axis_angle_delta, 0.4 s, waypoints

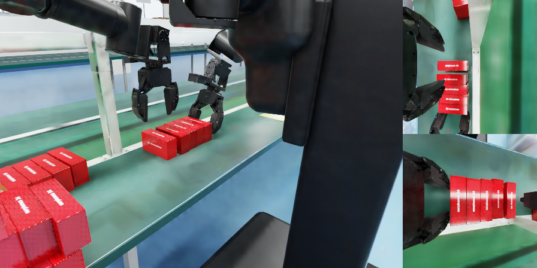R 308 -102 9, 0 40 -91, 100 0 0, 69. L 307 101 110, 0 0 -100, 0 -100 0, 82. Camera -286 584 375, 60 -70 -38, -76 -65 1

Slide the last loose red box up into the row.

right position: -0.1 2.1 0.9; rotation: 0.76 0.30 0.58 0.3; gripper: 8.2
left position: 0.0 0.0 0.0; gripper: 8.2
